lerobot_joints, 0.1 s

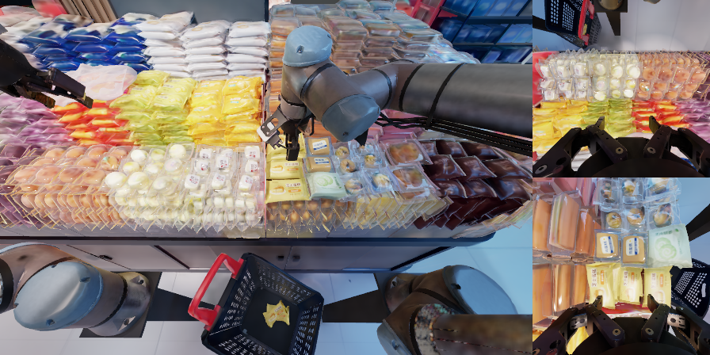R joints 122 -92 108 -120 -98 -61, 394 -64 414, 27 1 -96, -96 -4 -27, 88. L joints 71 -126 113 -102 -81 -16, 374 479 569, 46 1 -89, 0 100 1, 88. Camera -44 1 813, 62 1 -79, 1 -100 0
{"right_j1.pos": 121.6, "right_j2.pos": -91.8, "right_j3.pos": 108.0, "right_j4.pos": -119.7, "right_j5.pos": -98.1, "right_j6.pos": -61.1, "right_grip.pos": 100, "left_j1.pos": 71.2, "left_j2.pos": -125.9, "left_j3.pos": 113.0, "left_j4.pos": -102.3, "left_j5.pos": -80.9, "left_j6.pos": -16.0, "left_grip.pos": 100}

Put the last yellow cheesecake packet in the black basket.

{"right_j1.pos": 117.0, "right_j2.pos": -84.7, "right_j3.pos": 104.4, "right_j4.pos": -124.6, "right_j5.pos": -97.1, "right_j6.pos": -65.7, "right_grip.pos": 100, "left_j1.pos": 71.2, "left_j2.pos": -125.9, "left_j3.pos": 113.0, "left_j4.pos": -102.3, "left_j5.pos": -80.9, "left_j6.pos": -16.0, "left_grip.pos": 100}
